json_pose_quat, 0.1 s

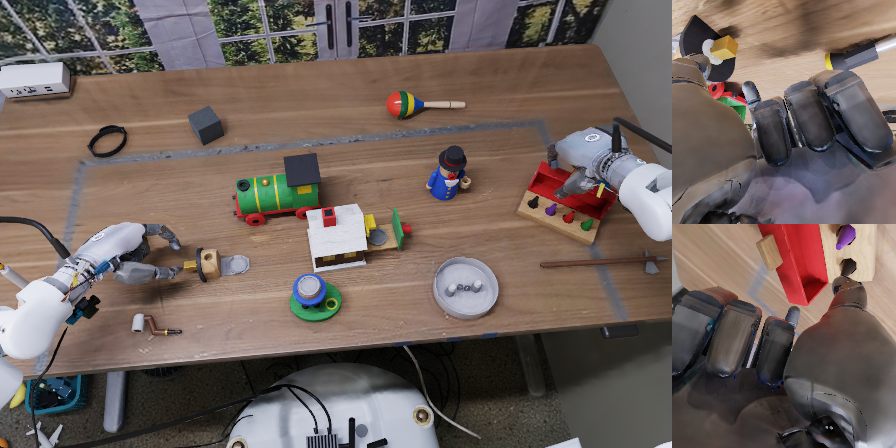R 511 -497 105, 13 -17 -98, -97 19 -16, 44, tips -49 -142 228, -45 -198 228, -17 -148 123, 4 -150 118, 19 -160 112. L 494 229 59, 1 -50 -86, 100 8 -3, 36, tips -71 137 224, -70 183 225, -34 144 125, -13 145 122, 3 153 113. Camera 44 12 879, 50 -9 -86, -17 -98 0
{"right": {"position": [0.511, -0.497, 0.105], "rotation": [0.005, 0.627, -0.772, 0.107], "gripper": 0.044, "thumb": [-0.049, -0.142, 0.228], "index": [-0.045, -0.198, 0.228], "middle": [-0.017, -0.148, 0.123], "ring": [0.004, -0.150, 0.118], "little": [0.019, -0.160, 0.112]}, "left": {"position": [0.494, 0.229, 0.059], "rotation": [0.180, 0.651, 0.713, -0.188], "gripper": 0.036, "thumb": [-0.071, 0.137, 0.224], "index": [-0.070, 0.183, 0.225], "middle": [-0.034, 0.144, 0.125], "ring": [-0.013, 0.145, 0.122], "little": [0.003, 0.153, 0.113]}}

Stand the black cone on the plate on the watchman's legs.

{"right": {"position": [0.517, -0.485, 0.087], "rotation": [0.022, 0.682, -0.728, 0.059], "index": [-0.046, -0.198, 0.228]}, "left": {"position": [0.494, 0.229, 0.058], "gripper": 0.038}}
